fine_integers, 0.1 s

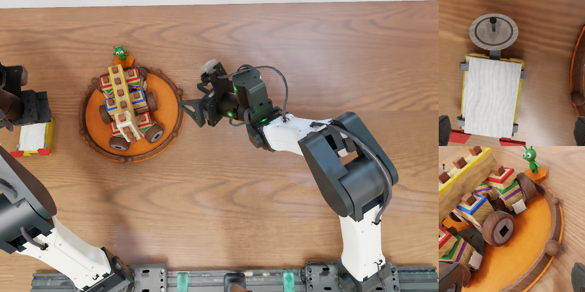R 421 96 94, 42 83 -37, 77 -54 -34, 75. L 366 468 117, 24 7 -97, 17 -99 -3, 85. Camera 23 33 887, 32 0 -95, -1 -100 0
42134,9599,9358,-19719,-7565,-10606,7469,36561,46846,11674,-30568,-2521,-3801,8530

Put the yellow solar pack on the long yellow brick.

42128,9591,9368,-19732,-7568,-10606,7474,34006,49391,7338,-31180,-647,-3749,8540
